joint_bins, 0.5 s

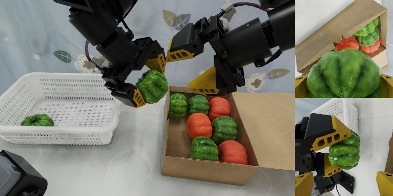R joints 25 60 57 -47 -34 41, 206 -31 234, 24 72 -65, 5 -67 -74, 70. L joints -28 73 60 -52 25 -91, 223 32 179, 14 -55 -83, 81 -41 41, 71. Camera -70 16 405, 75 5 -66, 9 -99 3

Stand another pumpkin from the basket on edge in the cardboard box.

156 145 105 178 147 152 209 128 128 128 128 128 128 166
